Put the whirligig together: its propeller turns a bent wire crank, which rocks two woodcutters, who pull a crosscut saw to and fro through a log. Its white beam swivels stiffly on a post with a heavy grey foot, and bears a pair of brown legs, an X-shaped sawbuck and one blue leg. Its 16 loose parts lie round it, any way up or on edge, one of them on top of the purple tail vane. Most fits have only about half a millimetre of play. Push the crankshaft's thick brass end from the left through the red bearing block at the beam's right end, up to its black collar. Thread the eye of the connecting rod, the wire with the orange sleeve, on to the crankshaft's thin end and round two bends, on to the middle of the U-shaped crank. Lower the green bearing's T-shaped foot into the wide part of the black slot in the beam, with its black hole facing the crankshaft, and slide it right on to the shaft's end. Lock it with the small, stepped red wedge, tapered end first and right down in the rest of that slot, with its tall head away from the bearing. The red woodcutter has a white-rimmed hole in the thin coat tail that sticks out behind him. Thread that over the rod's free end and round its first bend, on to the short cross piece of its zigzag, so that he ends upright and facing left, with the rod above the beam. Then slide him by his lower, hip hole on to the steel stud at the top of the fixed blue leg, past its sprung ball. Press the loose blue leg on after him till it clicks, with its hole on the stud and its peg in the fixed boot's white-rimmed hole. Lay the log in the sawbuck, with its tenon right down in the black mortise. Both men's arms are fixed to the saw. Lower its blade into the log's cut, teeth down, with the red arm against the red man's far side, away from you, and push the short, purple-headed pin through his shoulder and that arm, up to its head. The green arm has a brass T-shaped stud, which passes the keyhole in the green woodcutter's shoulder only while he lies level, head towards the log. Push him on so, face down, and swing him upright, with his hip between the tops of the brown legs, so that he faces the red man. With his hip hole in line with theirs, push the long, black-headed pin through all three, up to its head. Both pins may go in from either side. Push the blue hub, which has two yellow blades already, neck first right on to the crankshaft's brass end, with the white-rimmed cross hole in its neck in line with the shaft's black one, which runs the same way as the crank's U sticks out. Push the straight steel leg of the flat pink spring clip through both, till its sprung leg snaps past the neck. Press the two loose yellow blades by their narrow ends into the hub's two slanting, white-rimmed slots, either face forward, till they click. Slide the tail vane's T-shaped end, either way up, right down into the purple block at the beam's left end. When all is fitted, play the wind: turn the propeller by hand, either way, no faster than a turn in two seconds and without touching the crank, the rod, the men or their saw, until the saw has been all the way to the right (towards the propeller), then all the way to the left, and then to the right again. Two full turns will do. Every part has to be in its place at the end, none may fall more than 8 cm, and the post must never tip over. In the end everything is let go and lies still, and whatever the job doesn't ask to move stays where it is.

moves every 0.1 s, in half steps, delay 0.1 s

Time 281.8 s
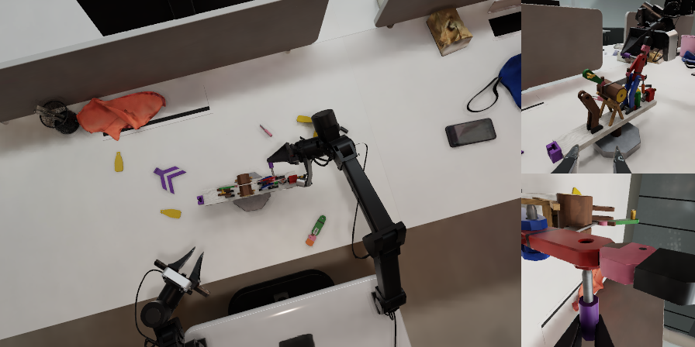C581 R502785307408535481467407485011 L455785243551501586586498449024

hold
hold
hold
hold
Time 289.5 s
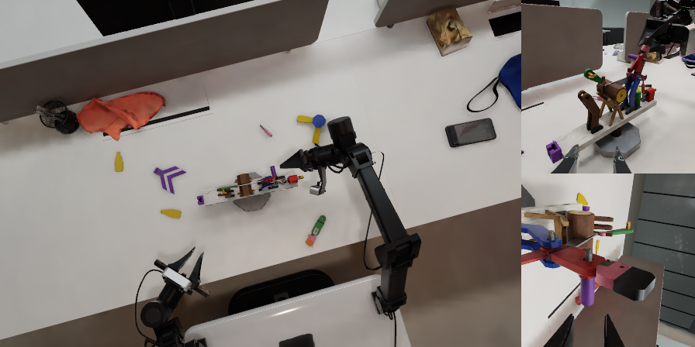C581 R511781302409537484465408484022 L455785243551501586586498449024

hold
hold
hold
hold
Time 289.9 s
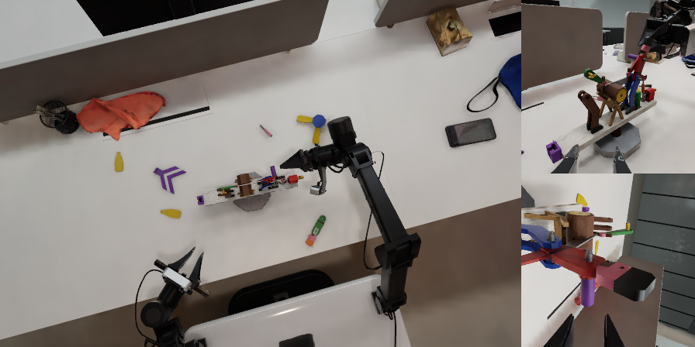C581 R511781302408537483466407484022 L455785243551501586586498449024

hold
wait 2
R503500497482508497500
R505500495462516493500
R509498492439524489500
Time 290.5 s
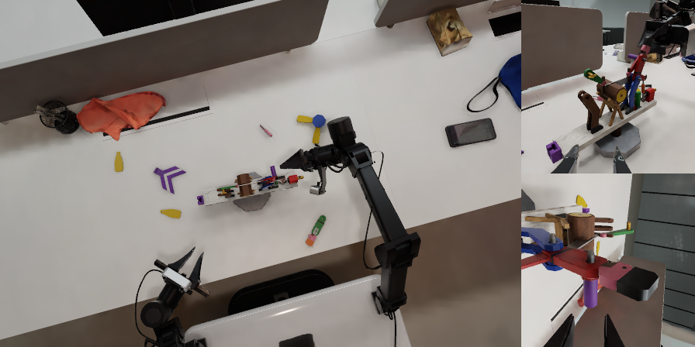C581 R512783301408537483464407495022 L455785243551501586586498449024

R512492489427530485500
R515492485420532483500
R515492485417532485500
R515496485417534485500
